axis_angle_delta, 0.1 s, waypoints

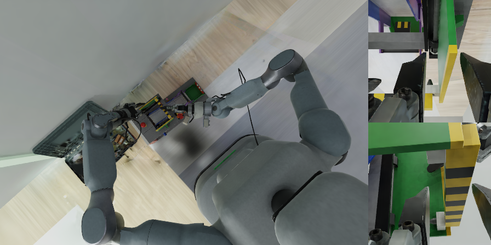R 462 59 303, 70 72 0, 0 0 100, 34. L 534 117 293, -5 -64 -76, 100 -8 0, 25. Camera 294 68 1283, 4 -4 -100, -68 -74 0

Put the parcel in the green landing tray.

right position: -1.7 -1.9 0.1; rotation: 0.38 -0.92 0.10 0.4; gripper: 3.5
left position: 0.3 1.7 1.6; rotation: -0.37 0.88 -0.29 0.5; gripper: 2.5
